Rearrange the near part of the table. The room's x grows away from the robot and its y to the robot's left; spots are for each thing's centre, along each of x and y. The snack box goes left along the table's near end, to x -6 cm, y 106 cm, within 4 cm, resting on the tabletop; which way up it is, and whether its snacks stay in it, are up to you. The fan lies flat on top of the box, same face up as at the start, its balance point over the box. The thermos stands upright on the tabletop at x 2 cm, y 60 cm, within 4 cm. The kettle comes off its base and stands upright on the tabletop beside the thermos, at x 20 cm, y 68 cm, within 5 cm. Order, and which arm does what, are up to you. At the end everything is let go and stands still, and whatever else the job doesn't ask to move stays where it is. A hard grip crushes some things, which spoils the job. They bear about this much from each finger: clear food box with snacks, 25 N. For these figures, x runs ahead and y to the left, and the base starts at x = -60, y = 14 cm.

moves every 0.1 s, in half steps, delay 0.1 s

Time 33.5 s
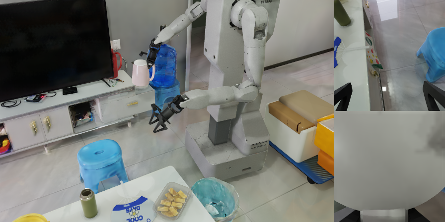C534 R461767801472596505514499599032e562665841 L478755582427562470470511595089e619725637 E500564

B518496514
R497496497 B519496515
R497496497 B519496515
R496496499 B519496514
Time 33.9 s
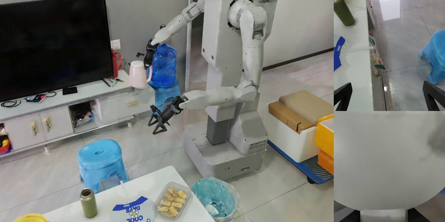C534 R454767795472596504511499599032e554666839 L477755577428562468467511594089e616725637 E500564

R498496499 B520495514
B520495514
B520495514
B520495514
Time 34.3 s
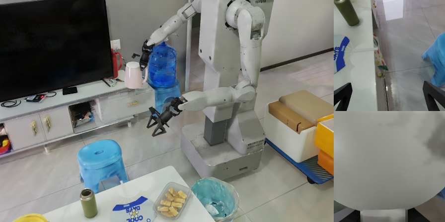C534 R445767790472596503508500600032e545666837 L476755572429562465464511593089e613725637 E500564

B519496514
B519496514
B519496514
B519495514
